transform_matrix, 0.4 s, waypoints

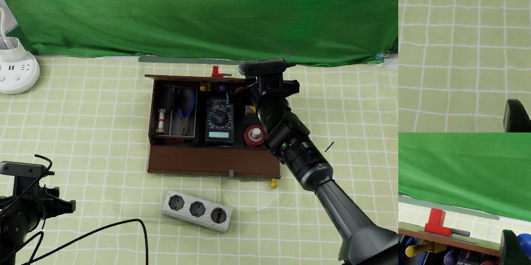R 512 -71 248, 84 23 -49, 26 -97 0, 17. L 246 332 172, 56 0 -83, 1 -100 1, 23. Camera 11 9 1027, 42 3 -91, 7 -100 0
right matrix: 0.468 0.259 0.845 0.512 0.127 -0.966 0.226 -0.071 0.874 0.001 -0.485 0.248; gripper: 0.017
left matrix: 0.829 0.010 0.559 0.246 0.012 -1.000 0.000 0.332 0.559 0.007 -0.829 0.172; gripper: 0.023

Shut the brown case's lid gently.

right matrix: 0.606 0.214 0.766 0.458 0.133 -0.977 0.168 -0.073 0.784 0.000 -0.620 0.205; gripper: 0.013
left matrix: 0.829 0.009 0.559 0.247 0.011 -1.000 0.001 0.332 0.559 0.006 -0.829 0.172
